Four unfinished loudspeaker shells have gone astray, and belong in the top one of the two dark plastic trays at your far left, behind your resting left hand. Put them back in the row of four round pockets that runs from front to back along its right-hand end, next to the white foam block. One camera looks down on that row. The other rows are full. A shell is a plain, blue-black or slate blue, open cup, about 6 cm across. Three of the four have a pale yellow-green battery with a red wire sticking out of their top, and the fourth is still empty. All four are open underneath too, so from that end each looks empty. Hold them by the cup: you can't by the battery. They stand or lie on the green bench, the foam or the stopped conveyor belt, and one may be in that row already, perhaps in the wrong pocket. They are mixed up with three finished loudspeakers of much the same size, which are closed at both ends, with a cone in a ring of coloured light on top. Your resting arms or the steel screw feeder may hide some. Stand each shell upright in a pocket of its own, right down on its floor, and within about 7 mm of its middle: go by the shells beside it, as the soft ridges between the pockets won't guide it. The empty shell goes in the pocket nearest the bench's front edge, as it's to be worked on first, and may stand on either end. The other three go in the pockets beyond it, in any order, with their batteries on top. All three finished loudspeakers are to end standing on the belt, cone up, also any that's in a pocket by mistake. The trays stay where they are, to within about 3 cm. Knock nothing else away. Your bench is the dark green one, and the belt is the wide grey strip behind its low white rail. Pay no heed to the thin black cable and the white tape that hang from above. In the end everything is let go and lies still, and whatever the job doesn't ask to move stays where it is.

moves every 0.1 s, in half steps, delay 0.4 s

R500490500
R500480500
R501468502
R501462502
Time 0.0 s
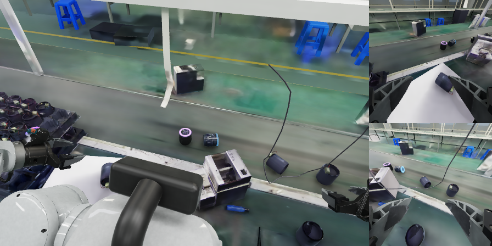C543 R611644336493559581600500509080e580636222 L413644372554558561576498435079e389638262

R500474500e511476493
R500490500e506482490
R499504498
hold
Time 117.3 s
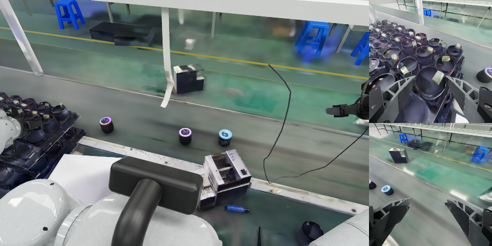C543 R635624402483564575597500523078e597577294 L349654410474564572594500535062e369606284

L501512502
L501510502
L502508499
L500508500
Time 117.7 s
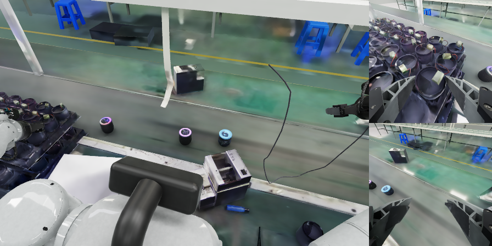C543 R635624402483564575597500523078e597577294 L349657410474564572594500535062e369606284

L500508500
L500508500
L502508499
L502508499
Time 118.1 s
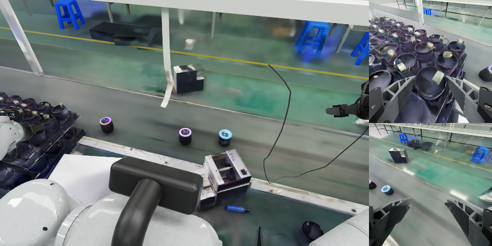C543 R635624402483564575597500523078e597577294 L348658410474564572594500535062e369606284

L501508502
L501506502
L500506500
L500508500
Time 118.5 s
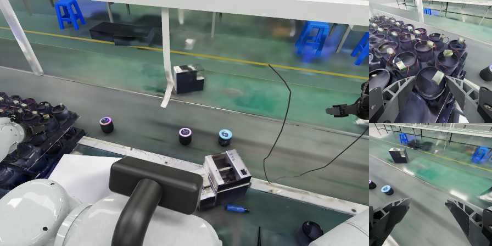C543 R635624402483564575597500523078e597577294 L348660410473564572594500535062e369606284

L500508500
L502506499
L502506499
L502506499
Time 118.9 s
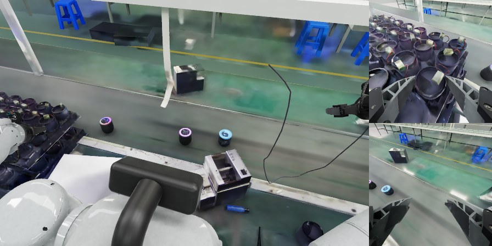C543 R635624402483564575597500523078e597577294 L349661410474564572594500535062e369606284

L502506499
L501506498
L501506498
L501506498
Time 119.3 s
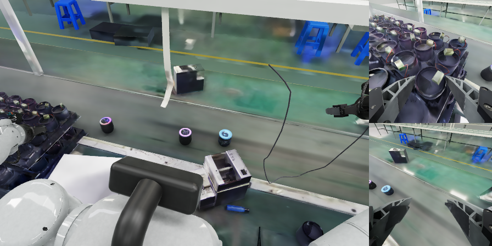C543 R635624402483564575597500523078e597577294 L348661410473564572594500535062e369606284

L501506498
L501506498
L501504498498500501514
L501504498498500501509
L501504498500500500506
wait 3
L499470502
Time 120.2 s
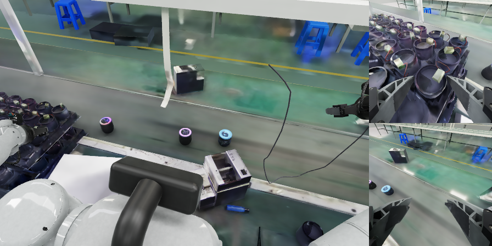C543 R635624402483564575597500523078e597577294 L349662410473564572594500535071e369606285

L498442501
L499428502502500499509
L499430504502500499509
L499430504502500501505
L501430502
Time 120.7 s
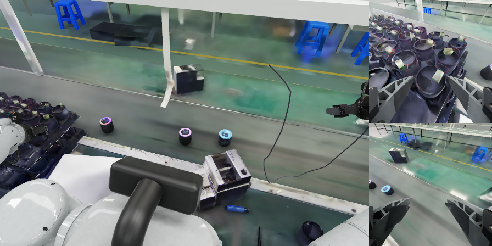C543 R635624402483564575597500523078e597577294 L349661409473565571594500535070e369606284

L501456504
L499482504
hold
hold
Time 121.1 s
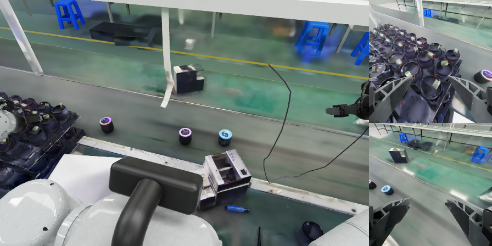C543 R635624402483564575597500523078e597577294 L348647409473565571594501534078e369606284

hold
L510496508500502500500e500498506
L543484530501510502500e496494522
L590472558503524503500e495488543
L642462580506536507500e494482562
L687458586506546509500e497478580
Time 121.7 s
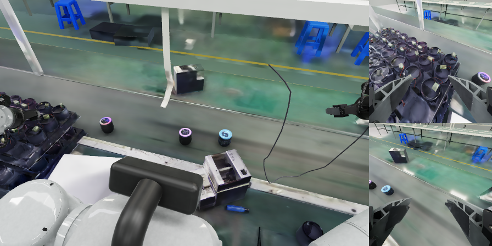C543 R635624402483564575597500523078e597577294 L349642410473564572594500534078e369606285

L734458584506556507500e503478596
L771462567506562507500e513480610
L801470539505568505500e524482618
L819478500503572503500e537488621
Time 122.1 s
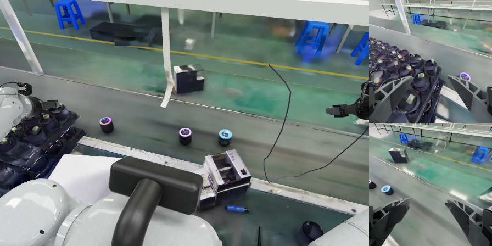C543 R635624402483564575597500523078e597577294 L365637420483562577598502520078e368604292

L823484460502574501500e549494619
L819488417503576497500e560502614
L799492381500574494500e570508605
L769490354500570492500e576512597
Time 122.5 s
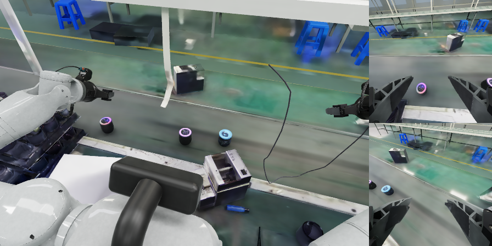C543 R635624402483564575597500523078e597577294 L420629434515558580597506476078e371600314

L733486337500564492500e579516584
L693484334499558490500e577518570
L652482341497552490500e571520555
L612484362498542492500e561518541
